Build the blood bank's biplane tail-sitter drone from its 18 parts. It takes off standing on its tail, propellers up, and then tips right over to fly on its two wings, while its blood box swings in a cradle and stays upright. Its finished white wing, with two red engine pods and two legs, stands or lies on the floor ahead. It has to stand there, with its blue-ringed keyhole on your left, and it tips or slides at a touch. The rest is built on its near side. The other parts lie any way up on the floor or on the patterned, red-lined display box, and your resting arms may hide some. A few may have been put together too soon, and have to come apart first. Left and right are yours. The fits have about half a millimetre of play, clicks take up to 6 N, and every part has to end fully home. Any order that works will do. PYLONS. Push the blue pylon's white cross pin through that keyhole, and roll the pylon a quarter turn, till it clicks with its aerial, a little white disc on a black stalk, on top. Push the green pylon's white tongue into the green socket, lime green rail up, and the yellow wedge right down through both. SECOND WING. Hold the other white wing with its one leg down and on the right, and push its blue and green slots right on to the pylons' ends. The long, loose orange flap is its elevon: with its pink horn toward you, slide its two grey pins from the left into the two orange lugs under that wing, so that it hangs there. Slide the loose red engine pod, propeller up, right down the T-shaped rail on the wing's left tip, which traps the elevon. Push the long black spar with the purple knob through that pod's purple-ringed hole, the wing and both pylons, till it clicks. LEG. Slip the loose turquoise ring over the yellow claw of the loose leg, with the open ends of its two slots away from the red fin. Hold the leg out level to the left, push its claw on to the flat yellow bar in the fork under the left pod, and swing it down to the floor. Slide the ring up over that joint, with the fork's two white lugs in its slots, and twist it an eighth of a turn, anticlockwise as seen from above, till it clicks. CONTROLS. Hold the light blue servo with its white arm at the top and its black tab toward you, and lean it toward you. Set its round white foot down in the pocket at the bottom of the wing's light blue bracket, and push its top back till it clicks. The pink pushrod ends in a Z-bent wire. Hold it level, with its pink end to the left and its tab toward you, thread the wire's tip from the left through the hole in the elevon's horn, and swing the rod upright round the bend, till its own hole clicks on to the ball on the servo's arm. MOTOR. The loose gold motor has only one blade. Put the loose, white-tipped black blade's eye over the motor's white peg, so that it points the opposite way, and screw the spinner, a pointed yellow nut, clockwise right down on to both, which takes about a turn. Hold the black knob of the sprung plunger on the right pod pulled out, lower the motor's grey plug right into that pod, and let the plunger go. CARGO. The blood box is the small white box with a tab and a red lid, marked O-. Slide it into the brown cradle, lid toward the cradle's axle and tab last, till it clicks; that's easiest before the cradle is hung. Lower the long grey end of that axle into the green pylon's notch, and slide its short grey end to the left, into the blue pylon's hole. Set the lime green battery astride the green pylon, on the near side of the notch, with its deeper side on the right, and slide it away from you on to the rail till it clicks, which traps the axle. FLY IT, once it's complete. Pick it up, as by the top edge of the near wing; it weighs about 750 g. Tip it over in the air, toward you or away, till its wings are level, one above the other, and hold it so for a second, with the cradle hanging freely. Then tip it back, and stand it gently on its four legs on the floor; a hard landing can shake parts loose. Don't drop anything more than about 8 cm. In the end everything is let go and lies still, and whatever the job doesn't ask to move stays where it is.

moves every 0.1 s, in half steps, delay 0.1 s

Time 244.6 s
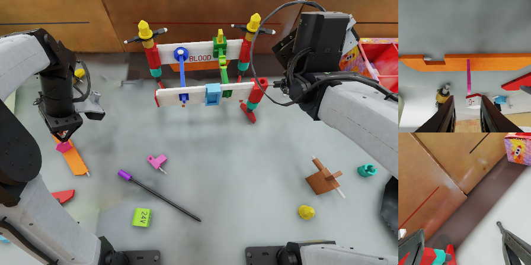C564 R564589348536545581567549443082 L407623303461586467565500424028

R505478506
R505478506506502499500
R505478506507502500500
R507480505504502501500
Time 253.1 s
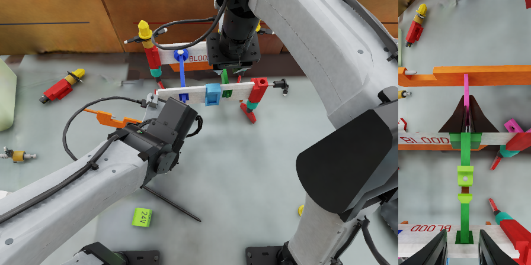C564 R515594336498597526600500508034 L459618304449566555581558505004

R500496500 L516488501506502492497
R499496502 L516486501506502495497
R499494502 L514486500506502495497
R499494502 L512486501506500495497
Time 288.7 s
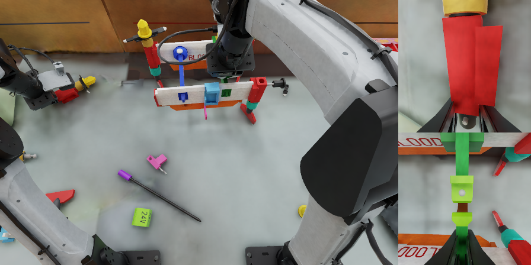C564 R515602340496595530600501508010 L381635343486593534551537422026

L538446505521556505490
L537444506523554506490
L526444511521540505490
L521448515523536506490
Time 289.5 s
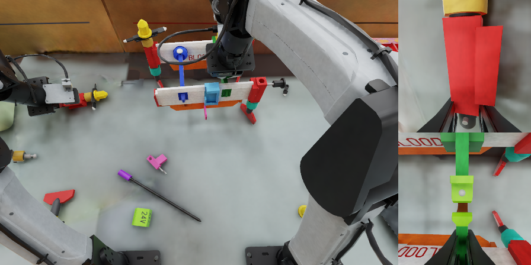C564 R515602340496595530600501508010 L389635339498590544517544412026

L507472515513508499490
L508478513511504498490
L508478513511504498490
L508478513508504499490
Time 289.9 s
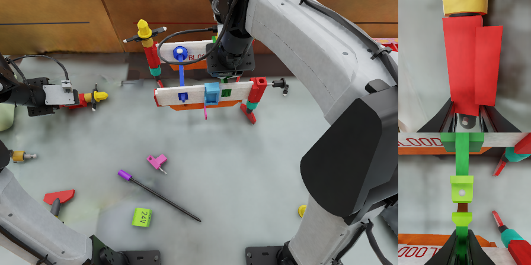C564 R515602340496595530600501508010 L389635340499589546515546412026

L508478513508504499490
L506478512508502499490
L506478512508502499490
L506478512508502499490
L505478511507502497490
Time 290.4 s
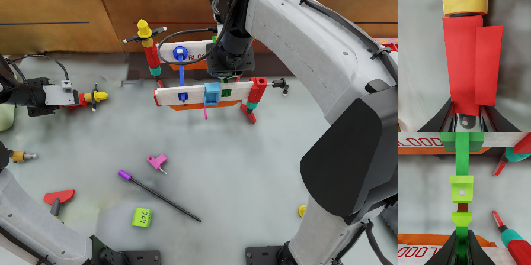C564 R515602340496595530600501508010 L389635340499588547514546413026

L503480509507502497490
L501480508506502499490
L499480509
L497482508
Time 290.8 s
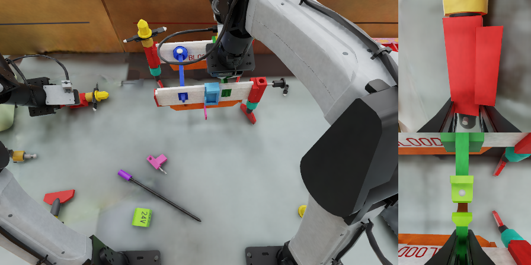C564 R515602340496595530600501508010 L390635340501588548514547413026

L495482507
L495482507
L494482508
L495482507
L495484507
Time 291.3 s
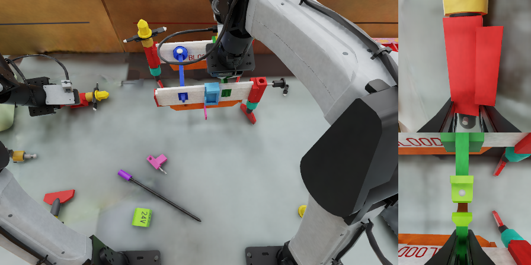C564 R515602340496595530600501508010 L390634340501588548514547413026

L496490502
L499496502
L500502500
hold
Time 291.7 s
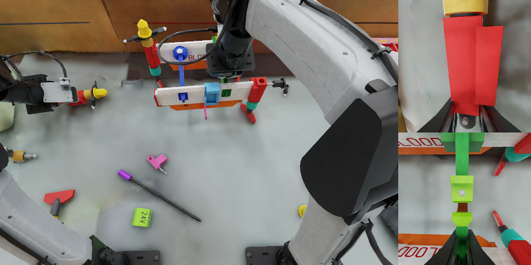C564 R515602340496595530600501508010 L390632341500587549514549414026

hold
L500502500504498501490
L500502500509496501490
L500506500517492504490
L503508500521490505490
L500506503525490506490
L494500508530492506490
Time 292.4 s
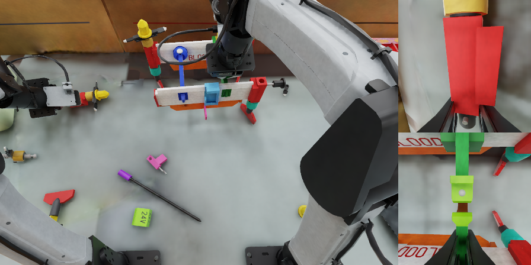C564 R515602340496595530600501508010 L391633339498584554514554417025

L492494511531494507490
L490490510533496506490
L488490506533496506490
L487490505533496506490
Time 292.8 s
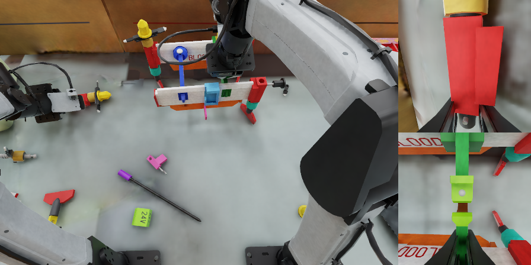C564 R515602340496595530600501508010 L392634339495577564514564424025

L488490504534496507490
L491490503534496507490
L491492503534496507490
L491492503533496506490
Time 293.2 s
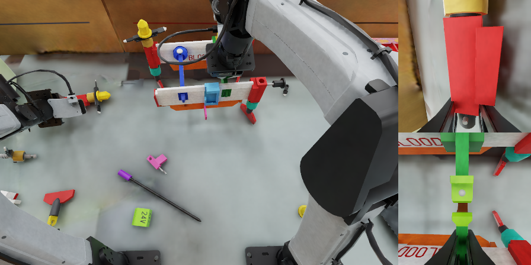C564 R515602340496595530600501508010 L392634339493567574512574434025

L492492501533496506490
L491492499533496506490
L491494499533498506490
L491494499533498506490
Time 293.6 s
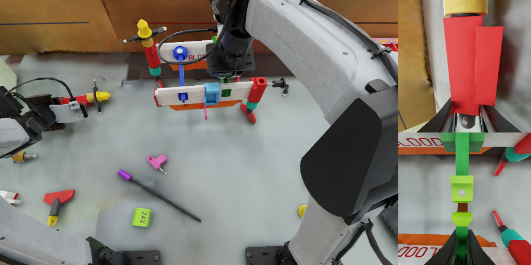C564 R515602340496595530600501508010 L392633338490556582510583445025

L493500500533498506490
L495510497532498503490
L497518493526498501490
L497516493523498502490
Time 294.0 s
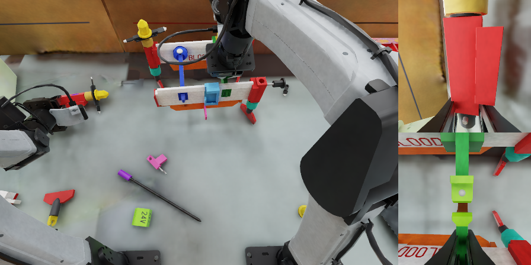C564 R515602340496595530600501508010 L391631338489543590507590458025

L496510495516498501490
L496512495510496500490
L497516493505496496490
L499522492502496494490
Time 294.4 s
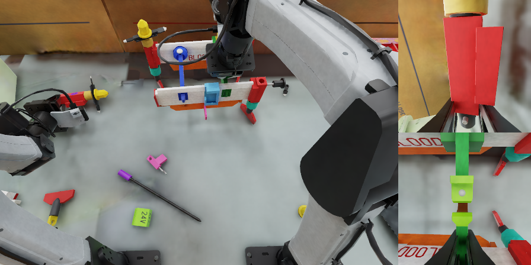C564 R515602340496595530600501508010 L391630339488535593504594465025

L500528490499496494514
L500528490499496494507
L497516493500498497505
L497506498
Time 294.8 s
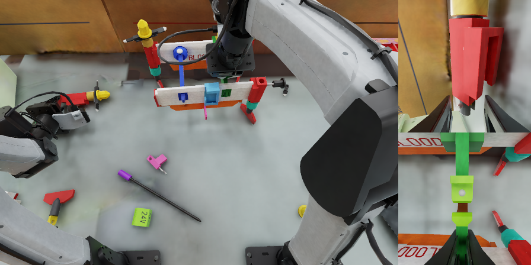C564 R515602340496595530600501508010 L391632338488534593506594466033

hold
hold
L500500500
hold
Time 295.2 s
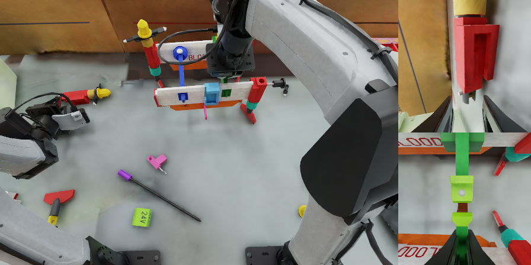C564 R515602340496595530600501508010 L391632338487534593506594467031

hold
hold
hold
hold
hold
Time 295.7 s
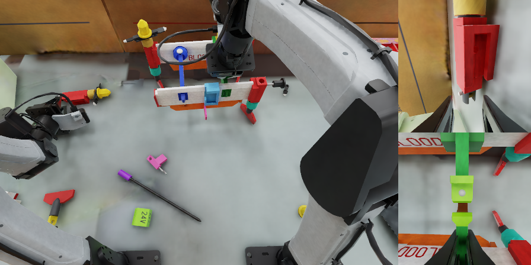C564 R515602340496595530600501508010 L391633338488534593506594467031

hold
hold
hold
L499496502
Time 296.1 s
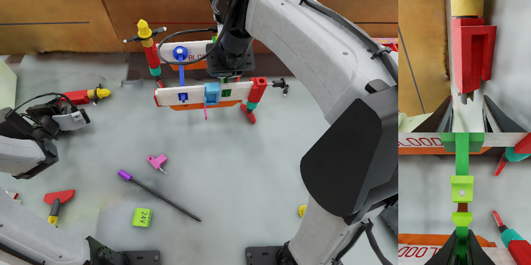C564 R515602340496595530600501508010 L391633337488535593507594466031

L499496502
L501490488
L501486474
L504482463502500501528
L505474457502500501528
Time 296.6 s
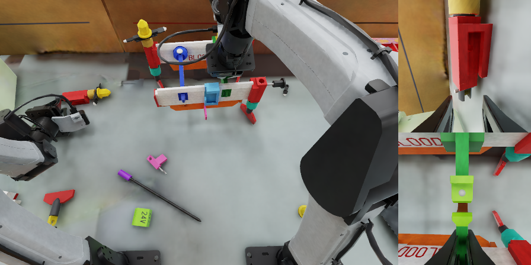C564 R515602340496595530600501508010 L391633335488536593508593465038

L504472481499500502514
L502478497496500499500
L500486510492500497500
L499488516492500497500
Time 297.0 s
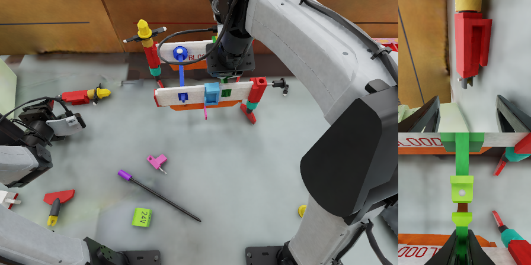C564 R515602340496595530600501508010 L390631332487537592509593464059

L495482518491500499500
L495480518491498499500
L496480519490498498500
L498480520490498498500
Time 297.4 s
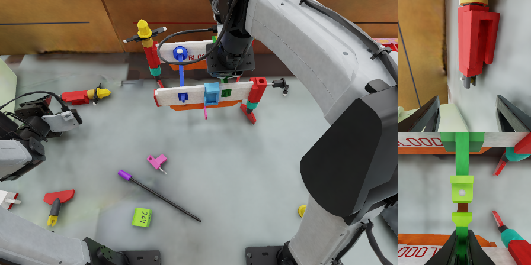C564 R515602340496595530600501508010 L388630334488540591511591461059

L500480522487498498500
L501478520485498497500
L506474519485498497500
L507474517485498497500
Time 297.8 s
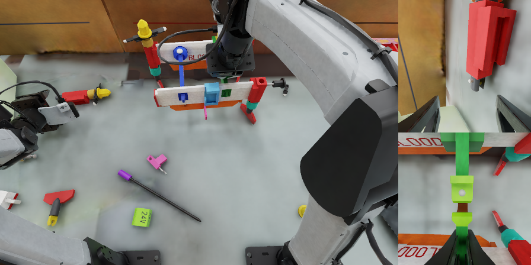C564 R515602340496595530600501508010 L387627337489546588513589456059

L510474514482498497500
L510474514482498497500
L510472510482498497500
L510470507482498497500
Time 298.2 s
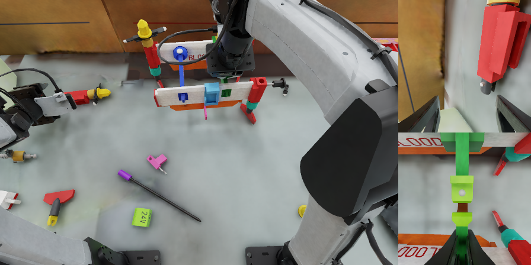C564 R515602340496595530600501508010 L388624340490552585516585450059

L512466504482498497500
L514462505481498496500
L519454501478498497500
L523450499478500497500
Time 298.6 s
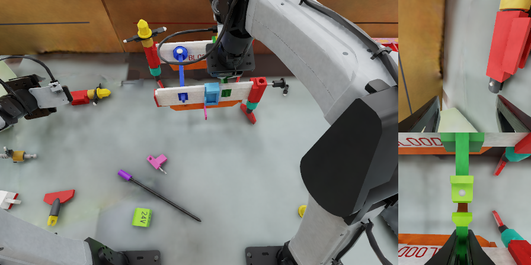C564 R515602340496595530600501508010 L388620341491559580518580443059

L530446489473500496500
L533446481472500495500
L537444475469500495500
L540444467469500495500
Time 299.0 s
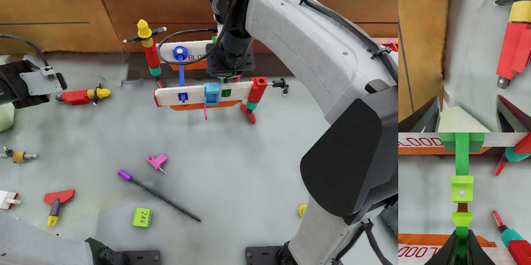C564 R515602340496595530600501508010 L390612342492566575520575437059

L539470476462500495500
L536496486457500495500
L534534500450502494500
L531578505441502493500
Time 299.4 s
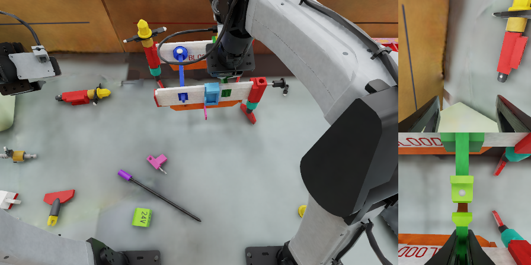C564 R515602340496595530600501508010 L394601342493575565520565427059

L531600497437502493500
L532596488440504495500
L533576481446504497500
L529560479451504500500
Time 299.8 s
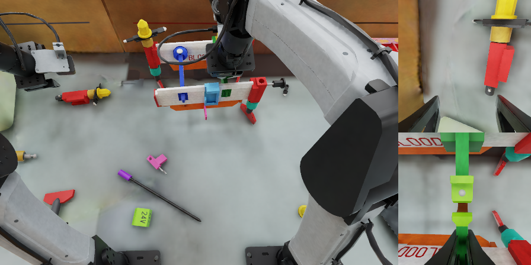C564 R515602340496595530600501508010 L397612346497589545521545413059

L525546478463504501500
L524544476466504500500
L523542474468506500500
L520538482470506501500
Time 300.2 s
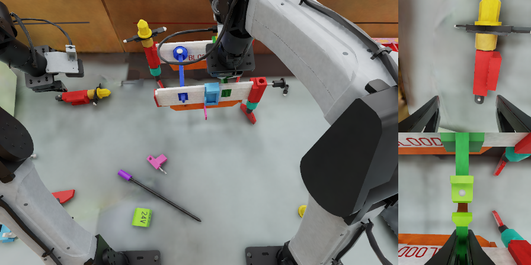C564 R515602340496595530600501508010 L400618346497595532519532407059

L521538483472506502500
L520532482476506500500
L521530480477506501500
L520530482477506501500
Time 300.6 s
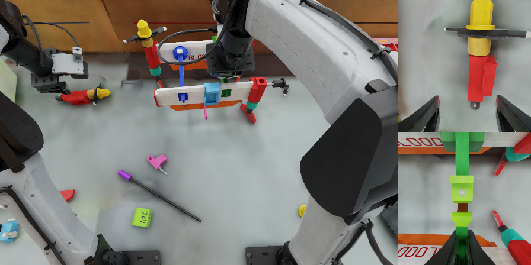C564 R515602340496595530600501508010 L401621346497597524518524405059

L520532482477506501500
L520530485480506501500
L517524483483504500500
L513518485486504500500
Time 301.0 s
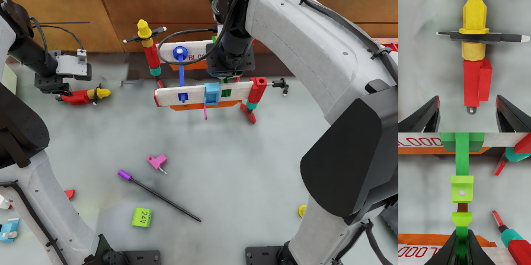C564 R515602340496595530600501508010 L402623345497598519517519403059

L511514488487504501500
L511516488490504500500
L511518488488504499500
L511518488490504500500
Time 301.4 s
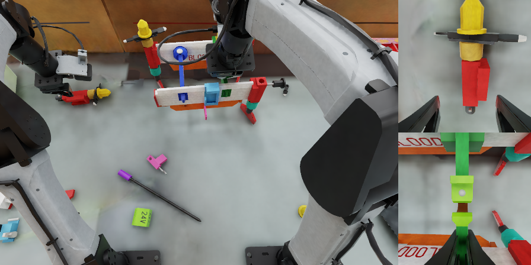C564 R515602340496595530600501508010 L402623345497598517516518403059

L510516490491502499500
L503506495
L501502496
hold
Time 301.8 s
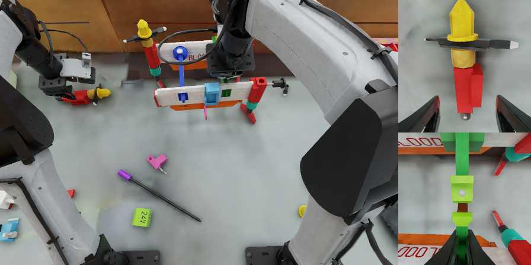C564 R515602340496595530600501508010 L404625343497599513515513402059

hold
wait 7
L499514504
L500530507497498500500
L500544507
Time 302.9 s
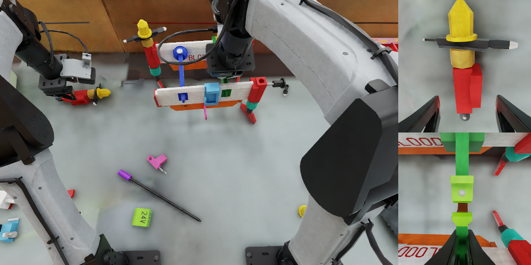C564 R515602340496595530600501508010 L404625343497599513515513402059

L498550506
L498546506
L499530504
L501526506
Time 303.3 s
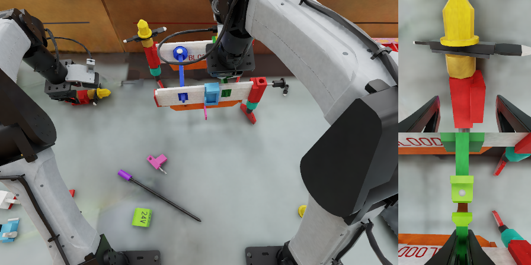C564 R515602340496595530600501508010 L403631344497599511515512402059

L501524506
L500528503
L502530504
L503532502
